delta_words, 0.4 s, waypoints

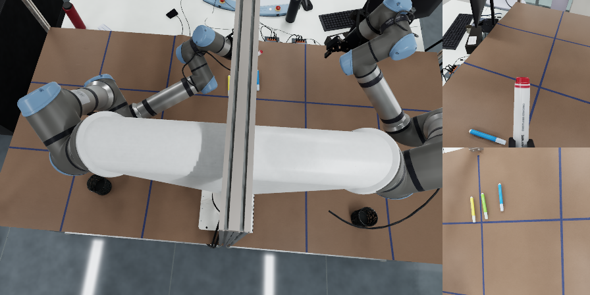R 457 1020 735, -32 95 1, 94 32 -13, 87. L 126 1158 831, 64 75 18, 27 0 -96, 15. Camera 1522, 0 94 33, 100 0 0

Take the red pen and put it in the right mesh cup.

R left 107 up 69 away 34 tipaway 2 ccw 1 tipleft 4 L right 80 up 102 near 27 tipaway 2 cw 12 tipright 14 close 15
